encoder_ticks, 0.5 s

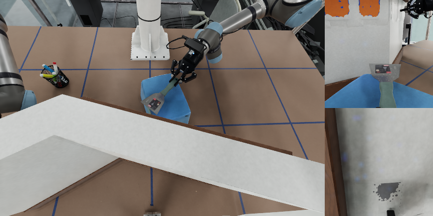R joints 64 -59 60 21 106 128, 748 -327 342, 65 73 -19, -15 -13 -98, 0. L joints -17 -107 -95 -173 -62 -25, 440 109 186, 68 -64 -35, -69 -73 -1, 26. Camera 803 9 703, -41 7 -91, 6 100 5
2772,1379,2730,2289,3258,3503,0,1851,828,971,81,1340,1764,26

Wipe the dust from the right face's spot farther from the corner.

2803,1400,2660,2338,3285,3515,0,1858,815,1018,48,1349,1760,0
